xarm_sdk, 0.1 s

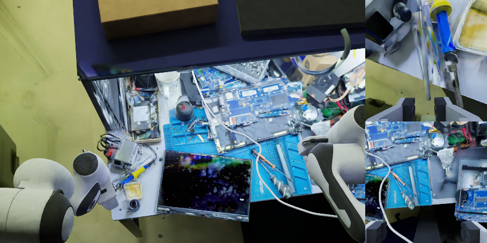R 327 -395 298, -2 2 -100, -3 -100 -2, 78. L 337 291 36, 0 0 -100, -90 -43 0, 21. Camera 10 44 1548, 33 -2 -94, -7 -100 0
right.set_servo_cartesian([327.2, -395.1, 297.9, -178.8, 1.0, -1.5])
right.set_gripper_position(850)
left.set_servo_cartesian([337.1, 291.3, 36.5, -179.9, -0.2, -64.7])
left.set_gripper_position(223)

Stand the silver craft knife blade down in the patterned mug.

right.set_servo_cartesian([327.1, -395.1, 297.9, -178.8, 1.0, -1.5])
left.set_servo_cartesian([338.2, 290.0, 32.4, -180.1, -0.1, -64.7])
left.set_gripper_position(229)
